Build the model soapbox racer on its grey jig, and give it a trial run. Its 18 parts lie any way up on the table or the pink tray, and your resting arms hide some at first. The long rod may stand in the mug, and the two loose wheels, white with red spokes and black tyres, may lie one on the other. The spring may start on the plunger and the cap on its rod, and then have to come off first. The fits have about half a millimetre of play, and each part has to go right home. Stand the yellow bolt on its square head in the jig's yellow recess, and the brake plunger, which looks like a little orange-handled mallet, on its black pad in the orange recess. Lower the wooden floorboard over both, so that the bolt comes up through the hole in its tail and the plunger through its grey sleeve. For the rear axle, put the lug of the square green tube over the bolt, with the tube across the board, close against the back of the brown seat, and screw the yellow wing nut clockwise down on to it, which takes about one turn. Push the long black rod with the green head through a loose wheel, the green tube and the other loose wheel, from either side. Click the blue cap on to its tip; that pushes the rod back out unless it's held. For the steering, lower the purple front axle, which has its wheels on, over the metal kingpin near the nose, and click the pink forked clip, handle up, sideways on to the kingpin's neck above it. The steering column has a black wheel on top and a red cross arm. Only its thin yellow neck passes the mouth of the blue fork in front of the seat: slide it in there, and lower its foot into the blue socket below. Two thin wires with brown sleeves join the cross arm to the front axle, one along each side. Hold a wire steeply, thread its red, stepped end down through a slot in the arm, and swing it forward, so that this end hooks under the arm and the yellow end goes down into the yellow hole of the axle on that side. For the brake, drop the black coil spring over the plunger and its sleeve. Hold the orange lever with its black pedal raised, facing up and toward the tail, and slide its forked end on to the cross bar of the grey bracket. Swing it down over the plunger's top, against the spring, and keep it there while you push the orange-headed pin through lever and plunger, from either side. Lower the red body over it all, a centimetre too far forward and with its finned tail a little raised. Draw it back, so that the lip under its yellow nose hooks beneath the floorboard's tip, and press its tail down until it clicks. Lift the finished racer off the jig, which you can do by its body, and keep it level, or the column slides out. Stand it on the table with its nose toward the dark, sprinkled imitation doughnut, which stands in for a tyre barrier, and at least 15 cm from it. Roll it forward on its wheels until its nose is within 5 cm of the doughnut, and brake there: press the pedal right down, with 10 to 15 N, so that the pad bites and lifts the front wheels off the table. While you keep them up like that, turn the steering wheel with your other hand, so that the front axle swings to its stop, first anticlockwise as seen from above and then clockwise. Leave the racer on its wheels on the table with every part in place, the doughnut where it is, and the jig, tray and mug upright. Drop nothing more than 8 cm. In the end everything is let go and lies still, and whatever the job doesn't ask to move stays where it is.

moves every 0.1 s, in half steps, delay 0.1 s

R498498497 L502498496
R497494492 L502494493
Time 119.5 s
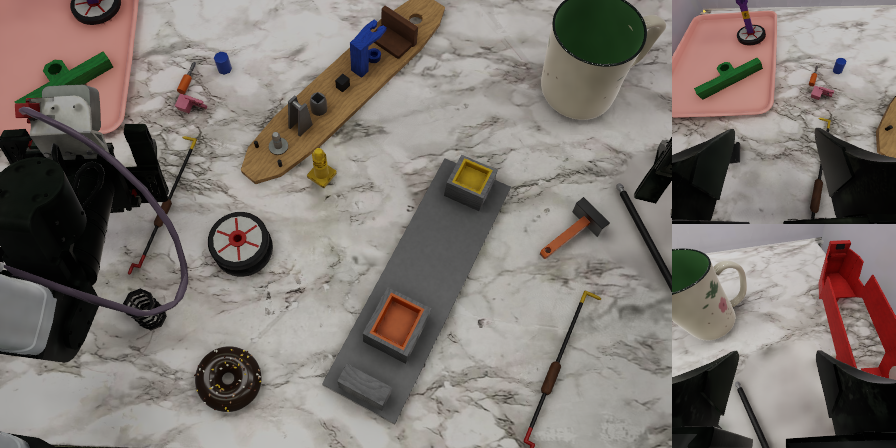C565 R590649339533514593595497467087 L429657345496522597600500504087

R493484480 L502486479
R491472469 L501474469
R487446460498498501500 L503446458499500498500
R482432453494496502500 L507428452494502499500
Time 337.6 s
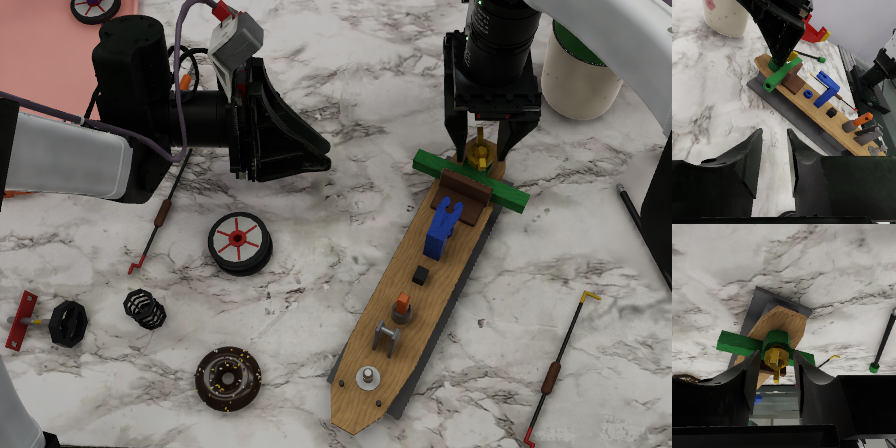C565 R531652341503600502600497498033 L485650338600509502506450413025

R498498501500498500483
R500498500502498499488
R500498500502500499488
R500500500500500500488
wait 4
R500500500500506500490
R500500500500514500490
R503500500500532500490
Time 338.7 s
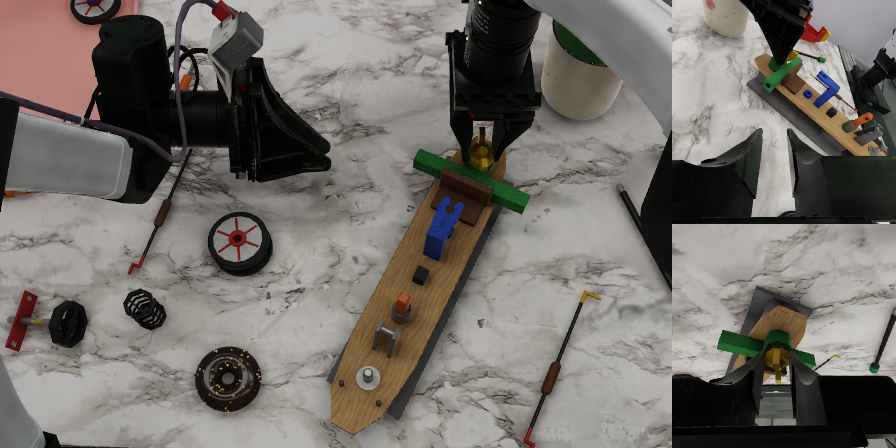C565 R531652341503600501600497498025 L485650338600509502506450413025

R504502499500548500490
R508504497498568501490
R508504497498582501490
R508504497498590501490
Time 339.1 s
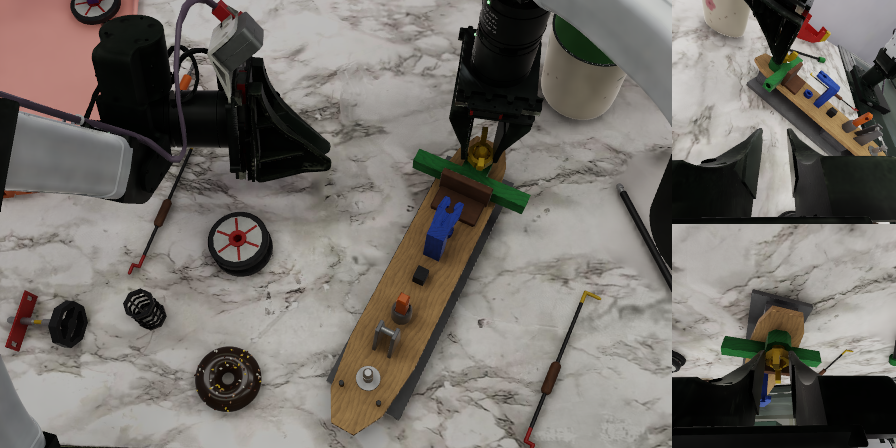C565 R531652341503600501597497478025 L485650338600509502506450413025

R506504495498596501490
R504506495498598501490
R504506495498598501490
R504506495497598500490
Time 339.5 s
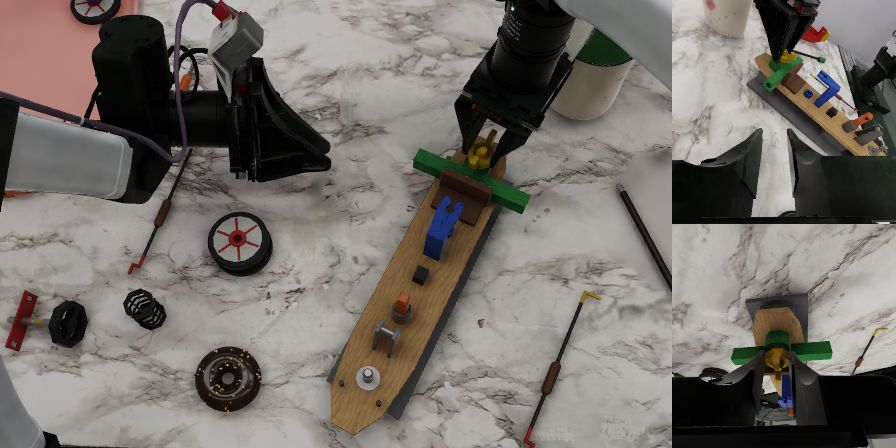C565 R531652340503600500580498440025 L485650338600509502506450413025

R504508495496600501490
R502508493496600501490
R501510492496600501490
R498508491498592501490
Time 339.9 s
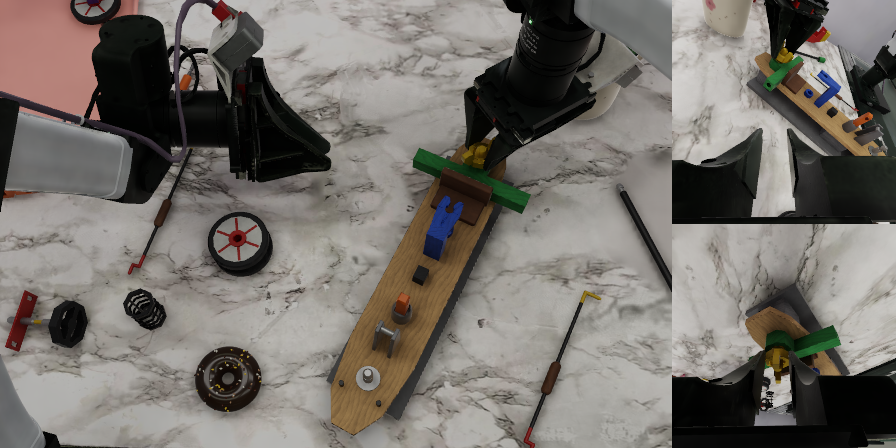C565 R531652340502600498546497411025 L485650338600509502506450413025

R497510492498584501490
R499510496497568500490
R500510497496554501490
R498512497497534500490
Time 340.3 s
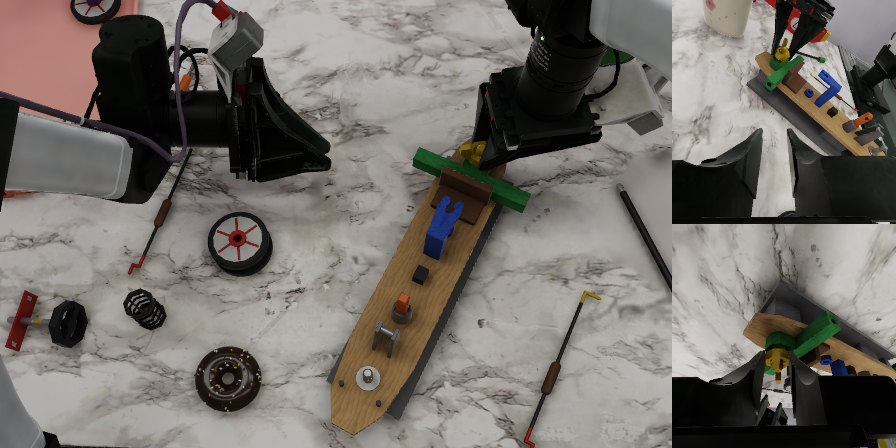C565 R532651340501600498510498401025 L485650338600509502506450413025

R498512494497520500490
R499510496497512500490
R498510497499506498490
R498510497
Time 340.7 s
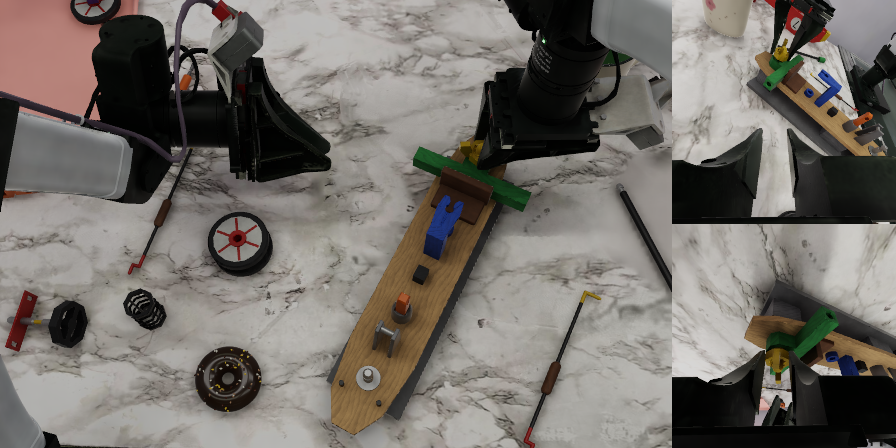C565 R532651340501600497500497400026 L485650338600509502506450413025

R499510496
R499510496
R498508497
R498504497
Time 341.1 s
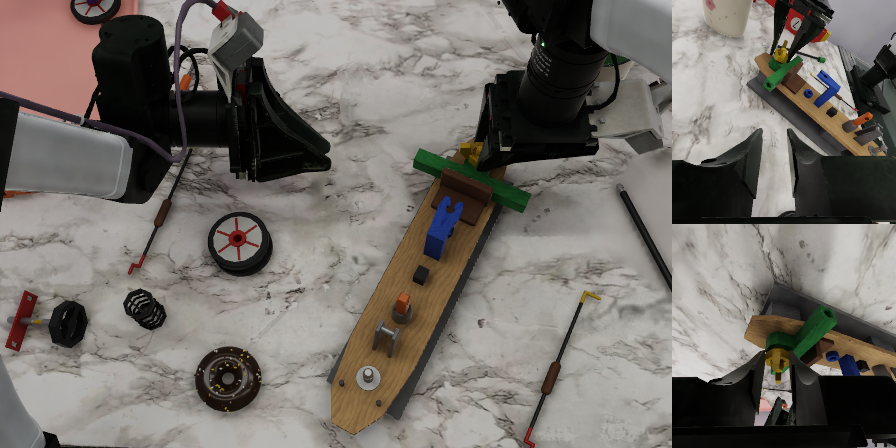C565 R532652340501600496498497400026 L485650338600509502506450413025

hold
hold
hold
hold
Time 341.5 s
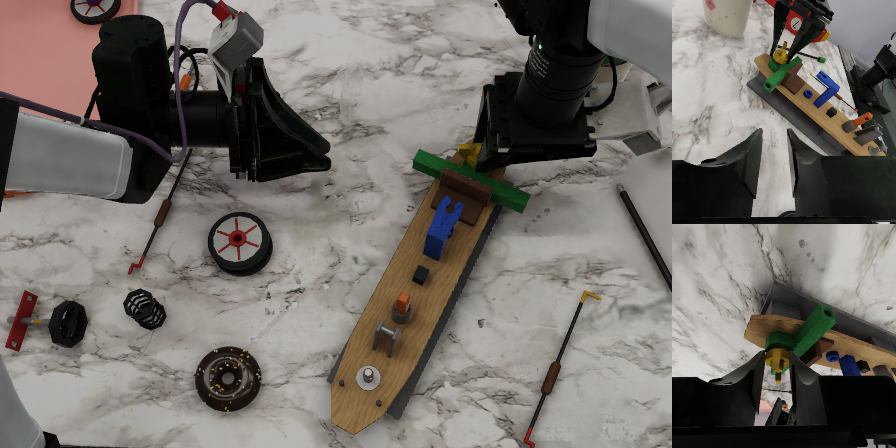C565 R531652340501600497498497400026 L485650338600509502506450413025

R502502499500500500514 L502500496496500501500
R500502497498500501508 L504500492493498500500
R500500497498500501506 L504498489477492500500
L504496485467488500500
